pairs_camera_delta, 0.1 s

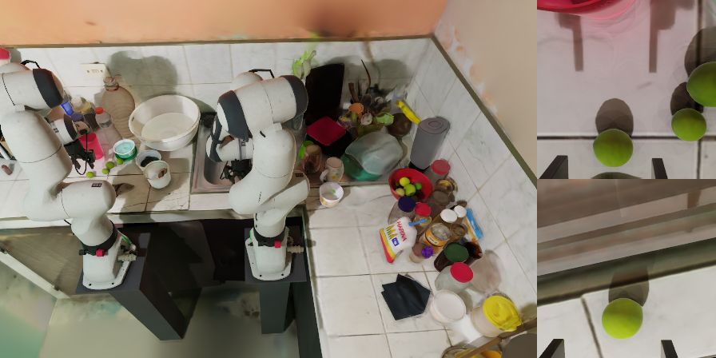R -117 29 1405, -2 74 67, 99 12 -10, 64. L -828 -57 1472, 0 63 77, 100 -4 3, 56. Camera 1189, 0 -62 -78

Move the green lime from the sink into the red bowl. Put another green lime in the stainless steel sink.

R: position x=+2 y=+11 z=+11 rotation rx=+0.1 ry=-0.1 rz=+0.0 grip=+1 | L: position x=-1 y=+14 z=+12 rotation rx=+0.1 ry=-0.2 rz=+0.0 grip=-1
